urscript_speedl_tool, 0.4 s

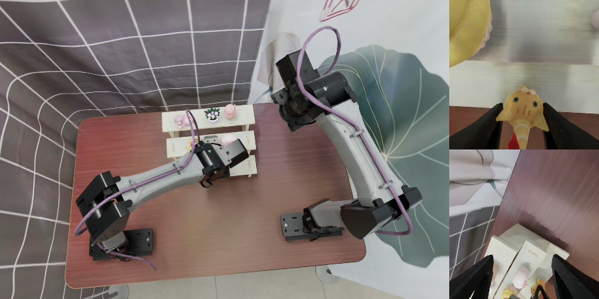R 162 664 341, -3 94 34, 50 31 -81, 55. L -55 843 225, -7 97 25, 99 4 14, 36. Camera 941, -1 95 32, 100 1 0

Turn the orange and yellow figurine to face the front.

speedl(in_tool([0.000, 0.000, 0.000, 0.00, 0.00, 0.00]), a=5) # right
rq_move(98) # right
speedl(in_tool([-0.005, 0.001, -0.007, -0.11, -0.15, 1.21]), a=5) # left
rq_move(183) # left
